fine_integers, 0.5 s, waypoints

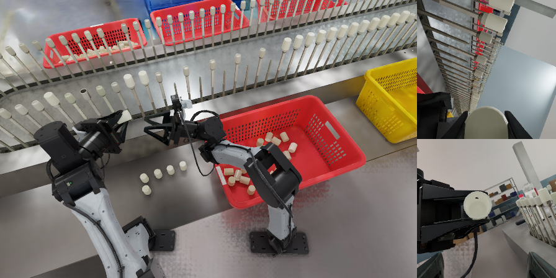R 270 189 346, -10 93 37, 88 25 -40, 65. L 260 255 388, 92 -32 -21, 30 26 92, 28. Camera -116 -4 874, 54 3 -84, 2 -100 -2
27033,18906,34575,-10164,-7157,-8868,6486,25958,25509,38786,12780,13109,6322,2757

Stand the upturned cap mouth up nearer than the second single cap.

27391,21971,36982,-10100,-6752,-8895,6578,26236,25388,37707,12532,13373,5660,2308
